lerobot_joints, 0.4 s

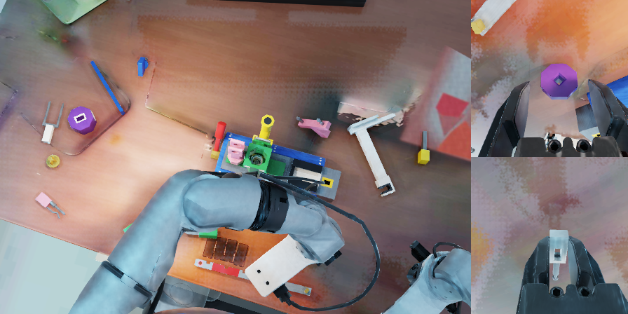R joints -36 -84 60 -4 -26 -38 51, 190 -261 44, -1 2 -100, 51 86 1, 17. L joints -95 -2 -107 24 17 -33 -51, 206 -89 30, 8 -7 -99, 57 82 -1, 55. Camera 97 3 961, 22 6 -97, 26 -96 0
{"right_j1.pos": -35.5, "right_j2.pos": -84.3, "right_j3.pos": 59.9, "right_j4.pos": -3.6, "right_j5.pos": -25.7, "right_j6.pos": -38.1, "right_j7.pos": 51.5, "right_grip.pos": 20, "left_j1.pos": -94.8, "left_j2.pos": -1.9, "left_j3.pos": -107.2, "left_j4.pos": 24.0, "left_j5.pos": 17.2, "left_j6.pos": -32.5, "left_j7.pos": -51.1, "left_grip.pos": 66}

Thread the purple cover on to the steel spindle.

{"right_j1.pos": -35.5, "right_j2.pos": -84.3, "right_j3.pos": 59.9, "right_j4.pos": -3.6, "right_j5.pos": -25.7, "right_j6.pos": -38.1, "right_j7.pos": 51.5, "right_grip.pos": 0, "left_j1.pos": -93.2, "left_j2.pos": -3.5, "left_j3.pos": -108.4, "left_j4.pos": 26.9, "left_j5.pos": 18.7, "left_j6.pos": -33.1, "left_j7.pos": -49.7, "left_grip.pos": 65}
